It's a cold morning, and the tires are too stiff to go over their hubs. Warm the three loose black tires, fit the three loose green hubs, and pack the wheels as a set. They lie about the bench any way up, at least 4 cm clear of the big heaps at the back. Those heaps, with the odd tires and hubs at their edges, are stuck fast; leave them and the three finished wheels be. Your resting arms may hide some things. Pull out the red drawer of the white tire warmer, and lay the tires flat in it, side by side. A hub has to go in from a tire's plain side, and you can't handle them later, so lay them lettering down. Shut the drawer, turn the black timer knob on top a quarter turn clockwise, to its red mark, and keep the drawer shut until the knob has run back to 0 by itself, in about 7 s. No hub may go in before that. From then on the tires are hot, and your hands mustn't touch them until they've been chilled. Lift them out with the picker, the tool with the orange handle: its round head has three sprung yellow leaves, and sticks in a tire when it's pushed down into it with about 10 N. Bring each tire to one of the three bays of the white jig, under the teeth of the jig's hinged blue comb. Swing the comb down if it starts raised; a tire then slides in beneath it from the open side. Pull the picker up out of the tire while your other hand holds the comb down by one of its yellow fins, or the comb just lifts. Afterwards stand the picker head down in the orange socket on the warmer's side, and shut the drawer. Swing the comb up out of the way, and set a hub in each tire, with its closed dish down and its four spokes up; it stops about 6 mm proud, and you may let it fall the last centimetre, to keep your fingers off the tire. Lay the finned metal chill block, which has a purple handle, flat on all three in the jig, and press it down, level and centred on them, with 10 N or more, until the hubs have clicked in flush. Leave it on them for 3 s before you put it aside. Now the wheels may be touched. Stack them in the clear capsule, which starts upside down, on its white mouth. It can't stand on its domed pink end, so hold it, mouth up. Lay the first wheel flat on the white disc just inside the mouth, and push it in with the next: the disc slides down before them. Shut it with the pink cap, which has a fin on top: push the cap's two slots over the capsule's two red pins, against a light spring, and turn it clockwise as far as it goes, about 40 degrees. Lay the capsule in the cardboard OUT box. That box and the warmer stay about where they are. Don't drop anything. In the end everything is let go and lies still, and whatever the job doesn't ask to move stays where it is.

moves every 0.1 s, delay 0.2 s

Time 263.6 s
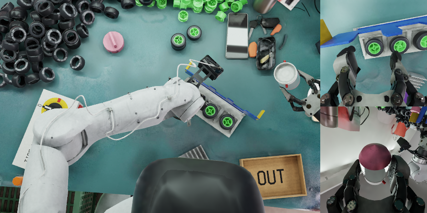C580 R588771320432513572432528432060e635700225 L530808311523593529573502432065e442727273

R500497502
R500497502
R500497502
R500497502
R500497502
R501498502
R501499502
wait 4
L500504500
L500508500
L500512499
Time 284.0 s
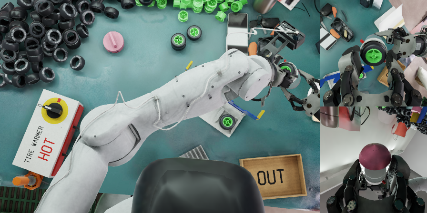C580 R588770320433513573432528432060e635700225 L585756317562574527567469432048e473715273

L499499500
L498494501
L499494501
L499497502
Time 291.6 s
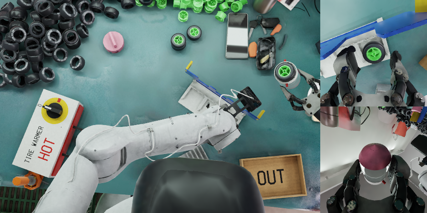C580 R588770320433513573432528432060e635700225 L556817291528593524561502421065e465733264

L500506500
L500503500500500501460
L500501500500500501460
L500500500500500500460
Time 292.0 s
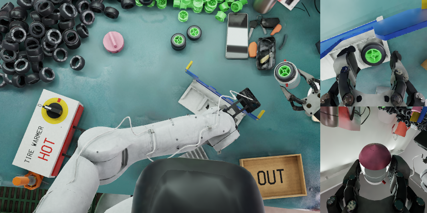C580 R588770320433513573432528432060e635700225 L556819291528593524561502421065e465734263

L499500501500500500460
L499500501500500500460
L499500501500500500460
hold
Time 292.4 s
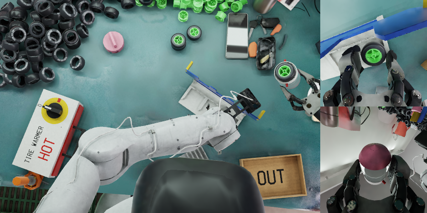C580 R588770320433513573432528432060e635700225 L556819291528593524561502421048e465734263

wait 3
L500486501
L500471501
L498452499500499496490
L494442496500497493490
L491439494500497490490
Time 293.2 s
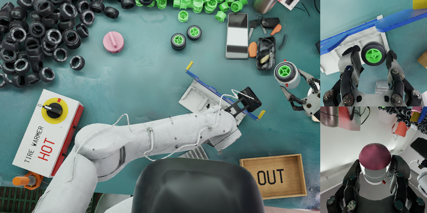C580 R588770320433513573432528432060e635700225 L555812291528593523561502421048e462732266

L492438493499497489490
L498439500499496488490e475499503
L507438508500496487490e486498502
L518444517499495488490
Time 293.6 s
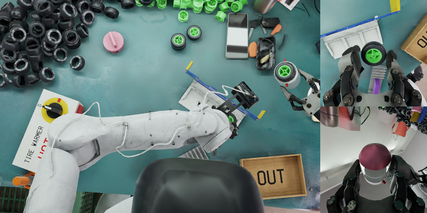C580 R588770320433513573432528432060e635700225 L552792288536590523564494424048e450729271

L525450525498495489490
L531453531499496489490
L533456532499496489490
L533456532499495489490
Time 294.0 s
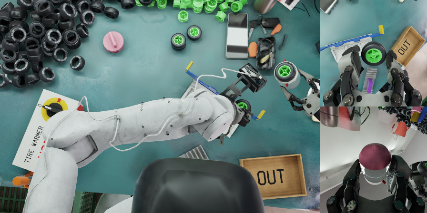C580 R588770320433513573432528432060e635700225 L560767296551583525567480428048e450727272

L533456532499495489490
L520473520500498494490
L507490507
hold
